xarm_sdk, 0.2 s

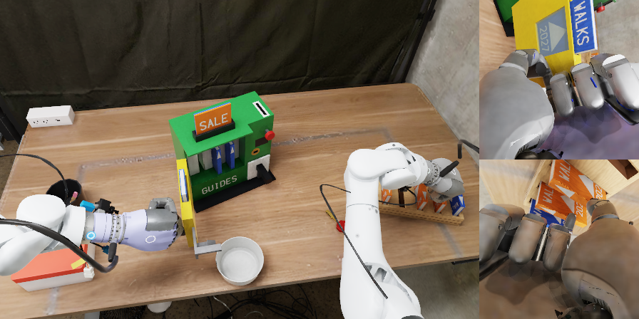R 497 -504 93, 20 -12 -97, 44 90 -2, 22, tips -62 -144 229, -58 -174 230, -30 -142 132, -9 -145 129, 10 -152 121. L 480 176 163, 83 -27 -48, -31 -95 0, 0, tips -46 170 207, -49 177 211, -24 157 120, -4 160 116, 15 165 107. Camera 35 94 876, 62 -11 -77, -18 -98 0
right.set_servo_cartesian([497.1, -503.7, 93.2, -178.8, 13.8, 154.1])
right.set_gripper_position(200)
right.move_thumb(-61.6, -143.9, 229.4)
right.move_index(-57.6, -174.3, 229.6)
right.move_middle(-30.1, -141.9, 132.1)
right.move_ring(-9.4, -144.7, 128.6)
right.move_little(9.5, -152.0, 120.9)
left.set_servo_cartesian([479.7, 175.8, 163.2, 179.5, -61.3, -17.6])
left.set_gripper_position(0)
left.move_thumb(-46.4, 169.9, 207.2)
left.move_index(-48.8, 176.5, 211.2)
left.move_middle(-24.5, 157.5, 119.7)
left.move_ring(-3.6, 159.5, 115.9)
left.move_little(15.3, 165.5, 107.4)

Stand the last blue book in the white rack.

right.set_servo_cartesian([486.8, -533.5, 111.3, -180.3, 14.3, 154.1])
right.set_gripper_position(224)
right.move_thumb(-61.2, -144.6, 229.2)
right.move_index(-57.4, -173.8, 229.4)
right.move_ring(-9.4, -144.7, 128.5)
left.set_servo_cartesian([476.8, 179.0, 158.2, 179.9, -60.6, -17.8])
left.move_thumb(-46.9, 169.1, 207.9)
left.move_index(-48.6, 176.1, 211.0)
left.move_ring(-3.6, 159.5, 116.0)
